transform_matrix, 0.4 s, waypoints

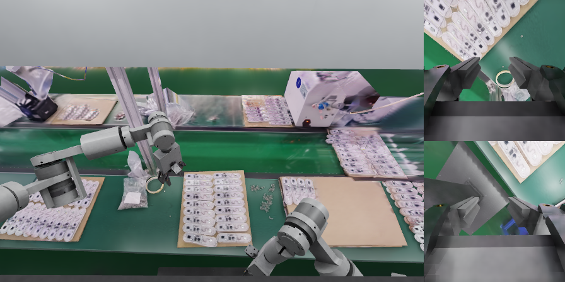R 230 -129 152, 3 7 -100, 72 -69 -3, 51. L 563 170 154, 1 1 -100, -73 68 0, 50. Base. Camera 108 0 918, 66 1 -75, 0 -100 -1
right matrix: 0.689 0.724 0.026 0.230 0.721 -0.689 0.074 -0.129 0.072 -0.033 -0.997 0.152; gripper: 0.051
left matrix: -0.683 -0.730 0.010 0.563 -0.730 0.683 0.007 0.170 -0.012 -0.003 -1.000 0.154; gripper: 0.050
base: 0.000 0.000 0.000

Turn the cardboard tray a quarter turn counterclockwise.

right matrix: 0.689 0.724 0.026 0.231 0.721 -0.689 0.075 -0.129 0.072 -0.033 -0.997 0.152
left matrix: -0.683 -0.730 0.011 0.563 -0.730 0.683 0.007 0.170 -0.012 -0.003 -1.000 0.154; gripper: 0.051
base: 0.020 -0.004 0.000
